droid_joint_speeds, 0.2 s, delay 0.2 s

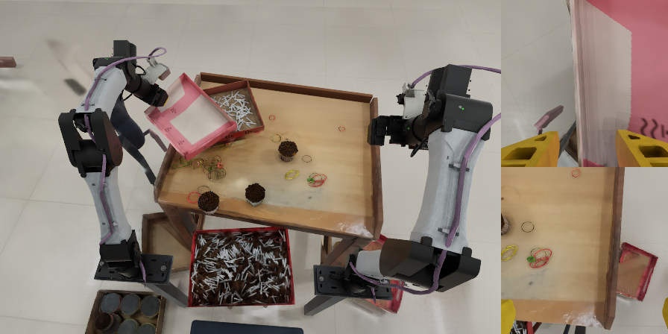R joints -13 77 98 -82 -6 -10, 276 -357 310, 49 -1 -87, -2 -100 0, 94. L joints 6 125 116 -55 17 33, 528 321 147, 45 -24 -86, -51 -86 -2, 35. Camera -177 -38 881, 52 4 -85, 7 -100 0

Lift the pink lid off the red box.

[0.00, 0.00, 0.00, 0.00, 0.00, 0.00, 0.00, -0.01, 0.00, -0.01, 0.01, -0.02, -0.01, 0.64]
